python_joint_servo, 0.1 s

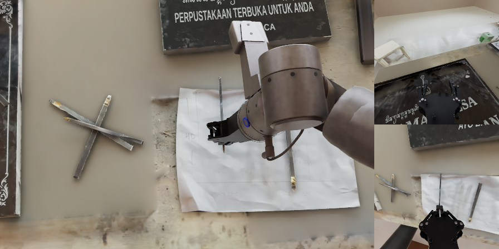R joints 83 75 -109 -116 144 41 -48, 300 -251 50, 0 21 -98, -2 -98 -21, 3. L joints 7 20 -20 -117 3 54 -41, 475 342 138, 80 -20 -57, -26 -96 -2, 70. Camera 150 -172 757, 24 -3 -97, -6 -100 1
right.servo_j([1.455, 1.312, -1.899, -2.031, 2.505, 0.714, -0.845])
right.gripper.move(0.003)
left.servo_j([0.123, 0.351, -0.346, -2.044, 0.055, 0.938, -0.713])
left.gripper.move(0.070)

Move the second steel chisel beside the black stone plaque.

right.servo_j([1.422, 1.326, -1.865, -1.812, 2.360, 0.867, -0.429])
right.gripper.move(0.000)
